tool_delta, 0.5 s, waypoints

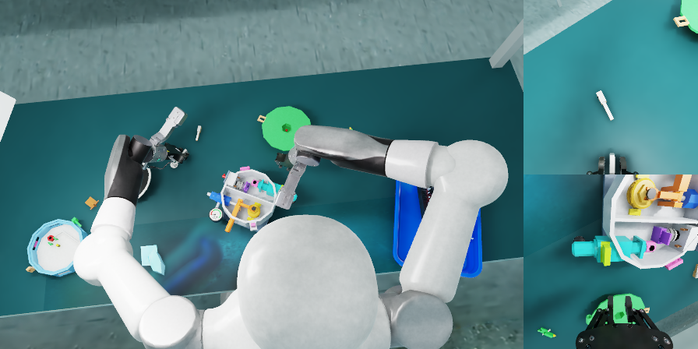R 57 1100 451, -21 96 19, -92 -26 29, 18. L -290 1241 560, 32 86 39, 78 -1 -63, 23. Camera 1260, -1 93 36, 100 1 0

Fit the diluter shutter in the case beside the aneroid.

R500500500500500500501 L498500501500500500477
